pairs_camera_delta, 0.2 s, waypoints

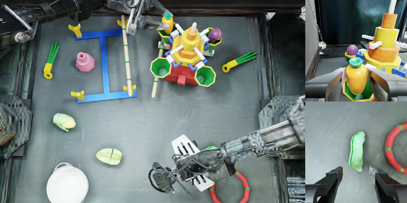R 140 169 834, 27 10 96, 49 84 -22, 44. L 45 -247 846, 95 30 2, -28 91 -32, 33. Camera 908, 0 -26 -97

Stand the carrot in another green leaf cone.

R: position x=+0 y=+0 z=+1 rotation rx=-0.5 ry=-0.2 rz=-0.2 grip=-1 | L: position x=-1 y=+8 z=+9 rotation rx=-0.9 ry=-0.6 rz=+0.5 grip=-33
